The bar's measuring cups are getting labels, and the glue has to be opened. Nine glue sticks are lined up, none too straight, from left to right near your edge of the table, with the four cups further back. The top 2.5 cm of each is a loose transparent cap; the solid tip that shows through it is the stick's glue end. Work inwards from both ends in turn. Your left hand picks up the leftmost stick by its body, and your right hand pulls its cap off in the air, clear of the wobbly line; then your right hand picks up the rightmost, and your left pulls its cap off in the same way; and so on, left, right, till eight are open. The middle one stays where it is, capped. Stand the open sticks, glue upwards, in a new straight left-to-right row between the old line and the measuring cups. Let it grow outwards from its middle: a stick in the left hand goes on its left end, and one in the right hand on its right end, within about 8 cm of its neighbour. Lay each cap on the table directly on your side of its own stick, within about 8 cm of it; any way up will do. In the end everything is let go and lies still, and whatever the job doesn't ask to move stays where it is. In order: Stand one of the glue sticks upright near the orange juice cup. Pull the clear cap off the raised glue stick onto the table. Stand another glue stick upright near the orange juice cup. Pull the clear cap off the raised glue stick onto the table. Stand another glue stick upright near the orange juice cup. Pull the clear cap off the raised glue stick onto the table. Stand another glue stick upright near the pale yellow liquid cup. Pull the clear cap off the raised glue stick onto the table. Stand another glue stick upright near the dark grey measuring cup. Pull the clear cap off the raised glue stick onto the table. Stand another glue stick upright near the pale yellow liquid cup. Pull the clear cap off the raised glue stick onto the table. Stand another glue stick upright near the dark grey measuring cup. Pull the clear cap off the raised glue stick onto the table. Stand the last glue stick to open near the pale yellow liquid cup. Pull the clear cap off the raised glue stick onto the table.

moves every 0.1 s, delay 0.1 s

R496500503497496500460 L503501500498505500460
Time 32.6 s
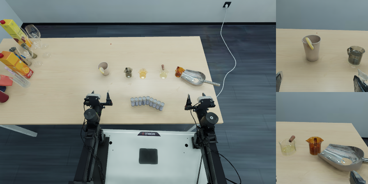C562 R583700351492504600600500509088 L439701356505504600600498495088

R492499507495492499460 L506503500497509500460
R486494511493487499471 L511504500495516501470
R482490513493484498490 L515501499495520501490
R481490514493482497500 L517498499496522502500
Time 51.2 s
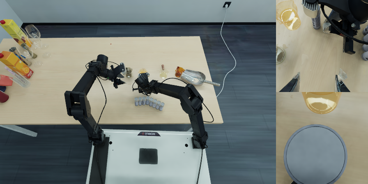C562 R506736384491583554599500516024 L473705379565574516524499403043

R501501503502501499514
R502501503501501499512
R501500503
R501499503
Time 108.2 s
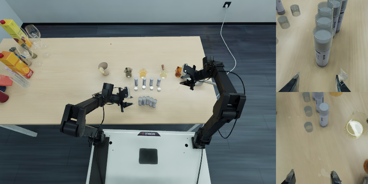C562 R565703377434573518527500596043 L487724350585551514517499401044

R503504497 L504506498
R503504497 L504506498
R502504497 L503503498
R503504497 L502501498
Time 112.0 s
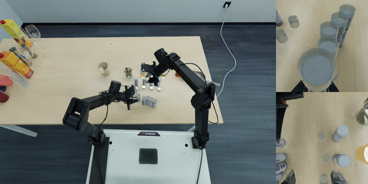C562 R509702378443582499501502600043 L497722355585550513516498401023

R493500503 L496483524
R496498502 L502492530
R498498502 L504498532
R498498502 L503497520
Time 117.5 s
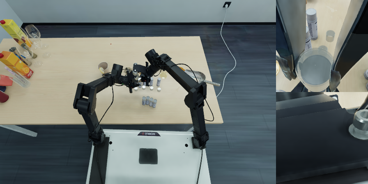C562 R498704379443582500502501600025 L500716379585551513516499401023

R500494500
R500486501
R500481501
R500484500
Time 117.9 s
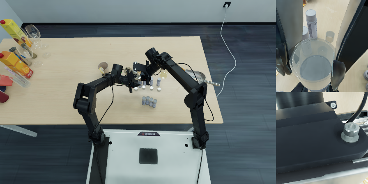C562 R498700379443582501502500600025 L500716379585550513515499401023

R501494499
R501502498
R501505499
R500504500
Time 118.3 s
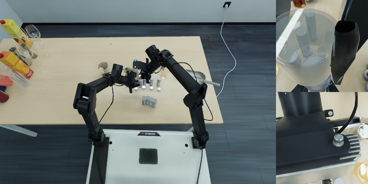C562 R498696379443582501502500600025 L500715379586550512515499401023

R500503500
R500504500
R500504500
R500504500
R500504500
R500504500
R500504500
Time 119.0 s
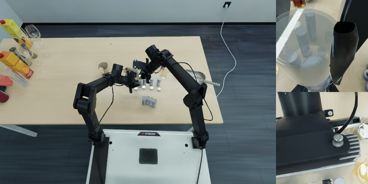C562 R498696379443582501502500600025 L500716379586550512515499401023

R500503500
R500502500
hold
R500502499
hold
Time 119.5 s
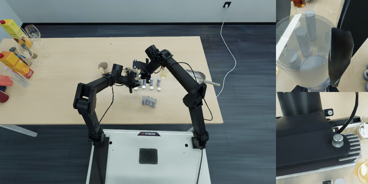C562 R498697379443582501502500600025 L500716379586550512515498401023

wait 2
R511503500499504500490 L488501502500498500490
R522504500499507500490 L476502504500495500490
R520501502501511501490 L465502507500493499490
R513497505503514501490 L464500509500493499490
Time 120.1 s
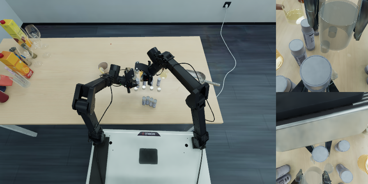C562 R503699378444583501507504600025 L494717380584551516520498402023

R506498504503513501490 L469500507500495499490
R502501503502515501490 L475503515501496499490
R500502503502517501490 L479506522501496498490
R499500504502513501490 L486505519500497498490
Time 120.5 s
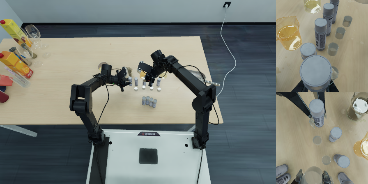C562 R506701378446583510522502598025 L483718384583552523528498404023

R499499504502514501490 L492510516
R500501504502518501490 L496516516501499498490
R499502503502521501490 L497521512
R499502504502521502490 L498520507
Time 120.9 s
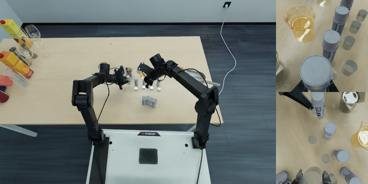C562 R506703378450584522543502590025 L479724391582551526532498405023

R500502504502521502490 L499515503
R501502504502521501490 L500512501
R500501504502522501490 L500505501
R500502504503522501490 L500502501
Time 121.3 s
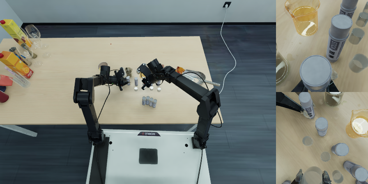C562 R506706377456584532561501579025 L479729392582551527533498405023

R501502505503521501490 L500500500501500499522
R501501505502520501490 L500500500500500499522
R501500505502517501490 L496489499500501499518
R501501504502515501490 L491477497
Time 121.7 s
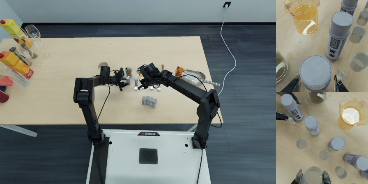C562 R506708377467584543580500560025 L478730392582551527533498405042

R488507504502512501490 L484468494500501500500
R476512504502510500490 L480467491500501501500
R471511503502508500490 L481472489498502502500
R470509504502508501490 L478479487497503504500
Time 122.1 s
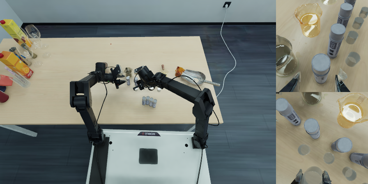C562 R500712377473584547587500550025 L472719391580553528533499406043

R469510505502509501490 L475484485497504506500
R467514504502510500490 L471486484497504508500
R478510502501508499490 L479491488498503506500
R480511504502507499490 L478492487497503507500
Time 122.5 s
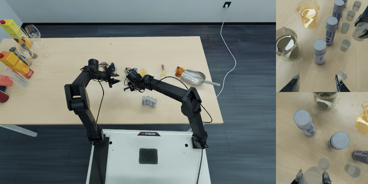C562 R489716378476583550590500543025 L464713388578558524530499405043

R477514506502508500490 L474490486497503509500
R477517507502508499490 L471489486497503509500
R484524506501505499490 L471489484497503509500
R491528510502504499490 L472489484496503509500
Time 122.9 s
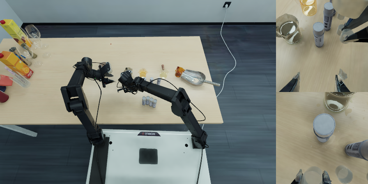C562 R479724378481584551593499536025 L453708384571567520527499404043

R496528512502503500490 L477491486497503507500
R499524512503502501490 L481493488497503505500
R500515510503502501490 L490497492498502503500
R499512508503501501490 L496500496
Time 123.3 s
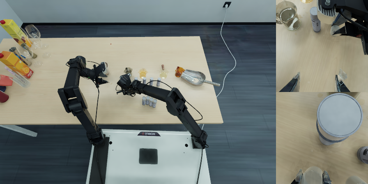C562 R477734380483584551594499534025 L445705380566573516525499403043

R500506505 L499502498
R501503503 L500501498
R502503501500500499514 L500501498
R503503501500500498513 L500501498
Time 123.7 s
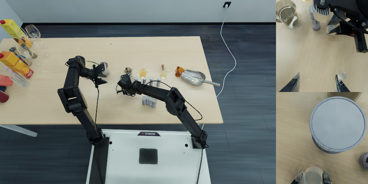C562 R477736382481582553594500533025 L444705380566574516524500403043

R503503501500500498511 L500501498
R502501502 L500501498
R501500502
R501499503
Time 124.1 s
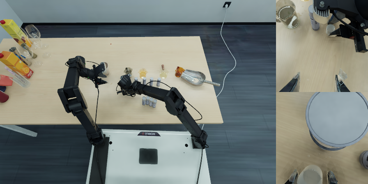C562 R477737381482583553594499533036 L444705379566574515524499403043

R501486501
R501473499
R501461497
R501454496
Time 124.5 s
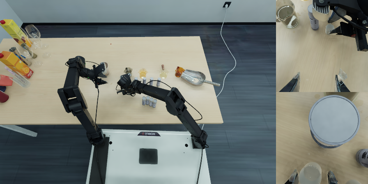C562 R478733381483584552594498533036 L444705379566574515524498403043

R502455496
R513463491504497501500
R523469487506493501500
R523470488507491502500
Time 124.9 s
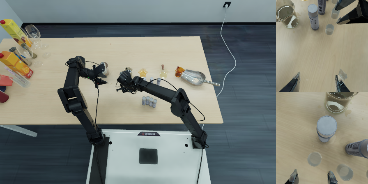C562 R480719377481583552593498536036 L444705379566574515524498403043

R523478488508489505509
R527488486508488505509
R526491486508488505505
R525489487509488506500
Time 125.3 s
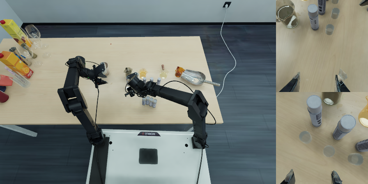C562 R491715369471579554587499548045 L444705379566574515524498403043

R527489487509487506500
R525490487508487506500
R525491487508487506500
R527491485508487506500
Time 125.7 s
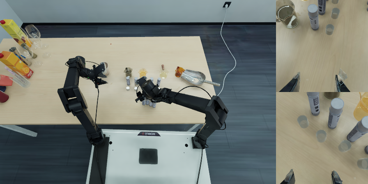C562 R501713363460574554580500560045 L444705379566574515524498403043

R526492485508488506500
R526491485508487507500
R527492484507487507500
R526492485507487506500
